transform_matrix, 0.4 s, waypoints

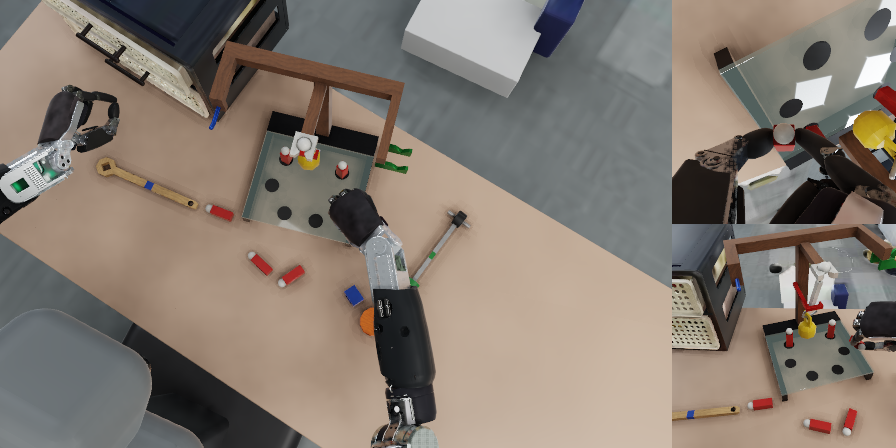R 484 -162 65, 47 29 -83, 12 91 39, 15, tips 23 30 158, 9 54 148, -2 34 79, -16 33 80, -26 24 71. L 494 285 95, 80 -16 -58, 56 54 63, 0, tips -24 40 155, -10 48 144, 2 34 81, 17 32 80, 27 23 72. Camera 226 -231 1097, 21 8 -97, 39 -92 1
right matrix: -0.872 0.117 0.475 0.484 0.283 0.913 0.294 -0.162 -0.399 0.391 -0.829 0.065; gripper: 0.015; thumb: 0.023 0.030 0.158; index: 0.009 0.054 0.148; middle: -0.002 0.034 0.079; ring: -0.016 0.033 0.080; little: -0.026 0.024 0.071
left matrix: -0.212 0.559 0.802 0.494 0.823 0.545 -0.162 0.285 -0.527 0.626 -0.575 0.095; gripper: 0.000; thumb: -0.024 0.040 0.155; index: -0.010 0.048 0.144; middle: 0.002 0.034 0.081; ring: 0.017 0.032 0.080; little: 0.027 0.023 0.072

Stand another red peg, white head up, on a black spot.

right matrix: -0.805 0.489 0.335 0.488 0.587 0.736 0.336 -0.156 -0.083 0.468 -0.880 0.069; gripper: 0.000
left matrix: -0.214 0.558 0.802 0.494 0.823 0.545 -0.160 0.285 -0.526 0.626 -0.576 0.095; thumb: -0.024 0.039 0.155
